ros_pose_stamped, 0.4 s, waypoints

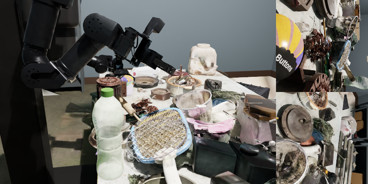R 390 -273 252, 78 33 -54, 34 -94 -8, 107. L 287 147 58, 18 -94 -30, -98 -19 0, 85. Camera 133 -1102 476, 16 92 -34, 99 -17 1
right_pose: {position: {x: 0.3904, y: -0.2732, z: 0.2516}, orientation: {x: -0.867, y: -0.134, z: -0.466, w: 0.116}}
right_gripper: {position: 0.1066}
left_pose: {position: {x: 0.2868, y: 0.1469, z: 0.0576}, orientation: {x: 0.623, y: -0.513, z: 0.457, w: 0.374}}
left_gripper: {position: 0.0853}

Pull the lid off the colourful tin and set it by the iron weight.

right_pose: {position: {x: 0.4366, y: -0.1031, z: 0.2667}, orientation: {x: -0.825, y: -0.222, z: -0.461, w: 0.242}}
left_pose: {position: {x: 0.2866, y: 0.1471, z: 0.0577}, orientation: {x: 0.625, y: -0.513, z: 0.455, w: 0.374}}
left_gripper: {position: 0.0441}
